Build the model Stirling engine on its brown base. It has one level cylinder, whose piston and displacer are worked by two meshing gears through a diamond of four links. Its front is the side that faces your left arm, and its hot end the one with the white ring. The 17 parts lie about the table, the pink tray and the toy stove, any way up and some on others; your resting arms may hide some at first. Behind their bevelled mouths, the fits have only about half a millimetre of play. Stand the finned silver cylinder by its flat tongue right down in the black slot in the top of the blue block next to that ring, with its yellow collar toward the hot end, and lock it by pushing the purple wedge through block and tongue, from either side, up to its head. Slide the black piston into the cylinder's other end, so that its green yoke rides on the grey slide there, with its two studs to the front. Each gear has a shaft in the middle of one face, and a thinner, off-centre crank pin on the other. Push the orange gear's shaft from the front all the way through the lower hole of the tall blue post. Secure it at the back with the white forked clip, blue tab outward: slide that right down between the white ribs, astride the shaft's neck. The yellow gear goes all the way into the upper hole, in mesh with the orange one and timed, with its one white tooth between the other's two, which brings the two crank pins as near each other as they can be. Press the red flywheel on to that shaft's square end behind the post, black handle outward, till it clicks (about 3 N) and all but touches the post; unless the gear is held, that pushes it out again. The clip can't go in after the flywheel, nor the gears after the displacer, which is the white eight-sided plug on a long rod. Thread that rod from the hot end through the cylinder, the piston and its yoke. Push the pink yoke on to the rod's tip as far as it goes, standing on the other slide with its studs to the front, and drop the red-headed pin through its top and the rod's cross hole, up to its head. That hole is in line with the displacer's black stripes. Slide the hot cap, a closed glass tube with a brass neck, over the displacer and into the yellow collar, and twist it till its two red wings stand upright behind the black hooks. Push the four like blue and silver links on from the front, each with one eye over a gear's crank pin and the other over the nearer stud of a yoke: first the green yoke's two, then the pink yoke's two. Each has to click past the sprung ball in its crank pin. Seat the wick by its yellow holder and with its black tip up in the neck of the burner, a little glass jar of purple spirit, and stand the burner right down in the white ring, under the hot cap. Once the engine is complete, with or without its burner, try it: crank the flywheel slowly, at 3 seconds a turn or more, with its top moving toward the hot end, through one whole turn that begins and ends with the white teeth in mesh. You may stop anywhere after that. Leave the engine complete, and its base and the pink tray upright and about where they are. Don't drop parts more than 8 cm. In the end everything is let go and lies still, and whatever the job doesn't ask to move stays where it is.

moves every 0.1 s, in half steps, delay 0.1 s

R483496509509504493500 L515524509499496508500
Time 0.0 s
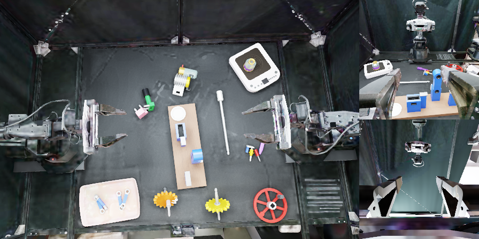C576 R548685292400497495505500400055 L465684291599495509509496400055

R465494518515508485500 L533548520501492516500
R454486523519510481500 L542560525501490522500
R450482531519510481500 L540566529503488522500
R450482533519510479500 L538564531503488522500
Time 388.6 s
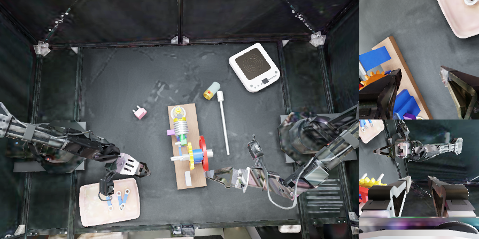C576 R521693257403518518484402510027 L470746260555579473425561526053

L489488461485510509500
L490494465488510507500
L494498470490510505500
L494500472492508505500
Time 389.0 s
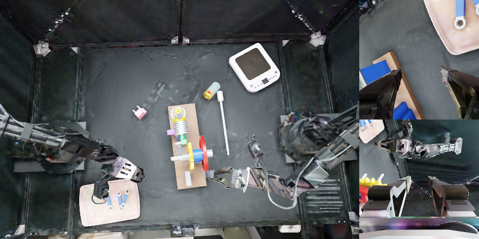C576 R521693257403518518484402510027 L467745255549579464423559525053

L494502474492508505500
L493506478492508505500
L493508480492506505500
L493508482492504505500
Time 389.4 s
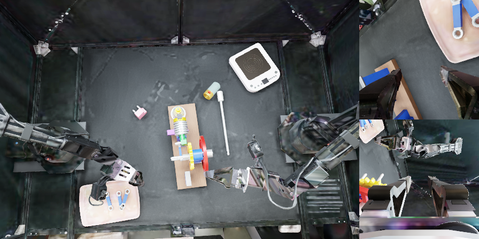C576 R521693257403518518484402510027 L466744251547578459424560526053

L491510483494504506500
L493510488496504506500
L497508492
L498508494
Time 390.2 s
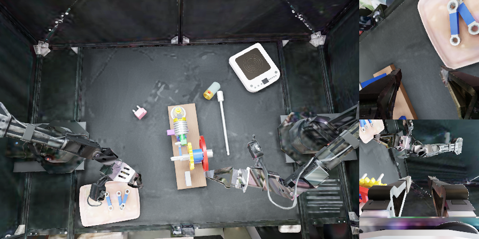C576 R521693257403518518484402510027 L465746250544578455423559526053

L502500496
L504498496
L502498496
L504496498
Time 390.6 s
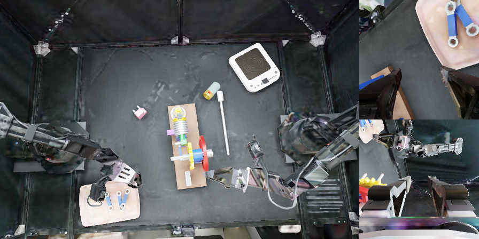C576 R521693257403518518484402510027 L464746249543578455423558526053

L504496500
hold
hold
hold
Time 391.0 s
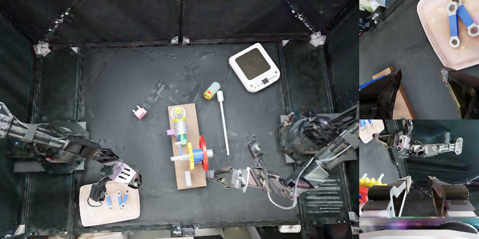C576 R521693257403518518484402510027 L465746249543578455423558526053

hold
L494496474497506514476
L488492445492512528476
L478494434494516536486
L472496440499516540500
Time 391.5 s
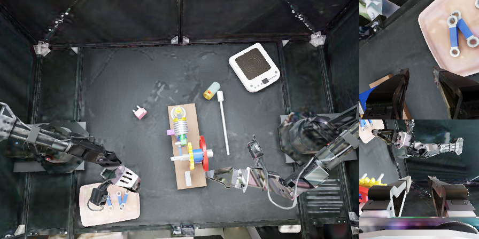C576 R521693257403518518484402510027 L464745243534580451418551527031

L471500456507512539500
L470504466513510539500
L473506478520506537500
L477508486524502536500
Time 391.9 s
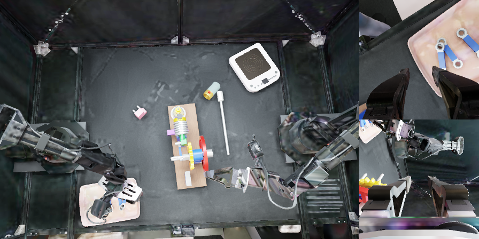C576 R521693257403518518484402510027 L459745235510587453410528532030

L482508497528500530500
L484508503532498526500
L489508509535496522500
L491510511537492518500
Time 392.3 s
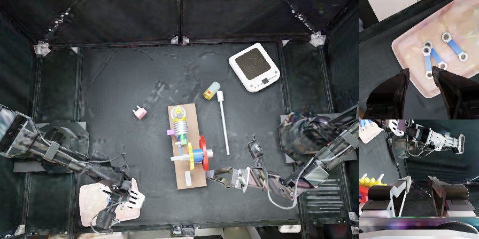C576 R521693257403518518484402510027 L455747235492595468406503533030

L495512512529494512500
L497512508522496507500
L500512506516498503500
L500514504514496501500
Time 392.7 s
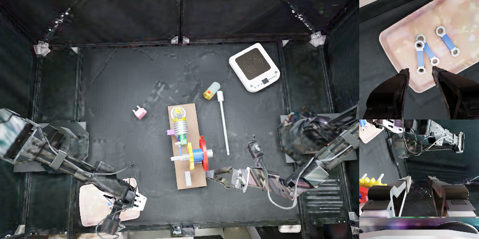C576 R521693257403518518484402510027 L454749237485598484405490528030

L498514504514496503500
L498510504510498503500
hold
hold
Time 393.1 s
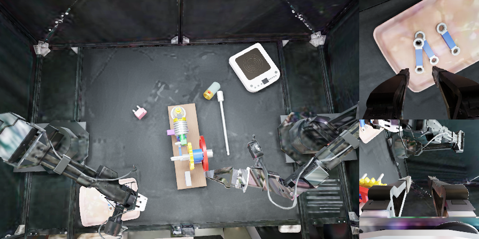C576 R521693257403518518484402510027 L454752238483598491404486525030

L500498498
L500496498
L500496498
L502496498
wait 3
L498516498
L496530496
L494532498
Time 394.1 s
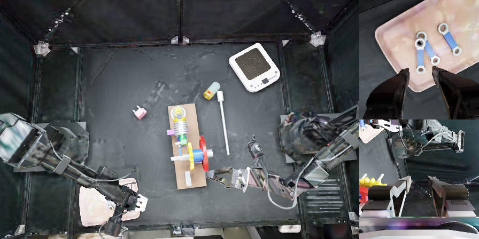C576 R521693257403518518484402510027 L455753237484598491404487525030

L488536501
L486536503
L486534503
L486530503
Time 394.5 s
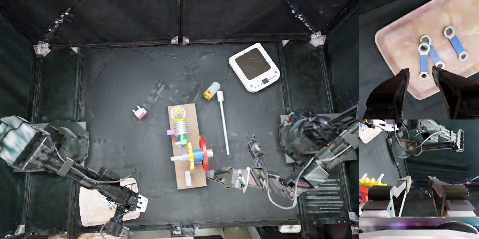C576 R521693257403518518484402510027 L455757237485598491404488524030

L488526501
L488526501
L486528505
L488524505
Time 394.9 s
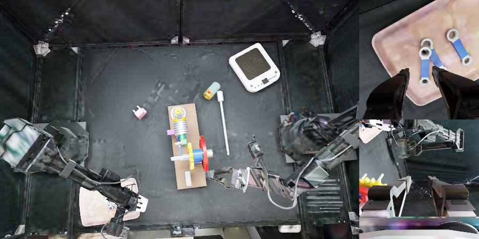C576 R521693257403518518484402510027 L454760236485598491404488524030

L488518505
L488514505
L488512505
L490512505
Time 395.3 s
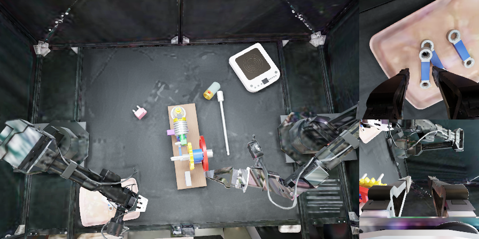C576 R521693257403518518484402510027 L454761236485598491404488524030

L490510505
L492508503
L496504502
hold
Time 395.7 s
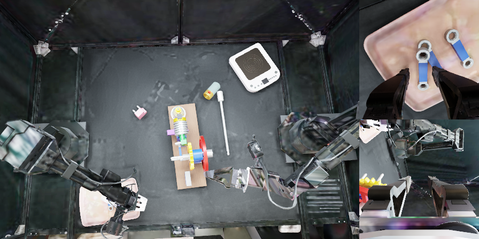C576 R521693257403518518484402510027 L453762237484598491404487524030

L498502502502500500469
L498502502502500500469
L498500502502500500483
L500500500500500498489
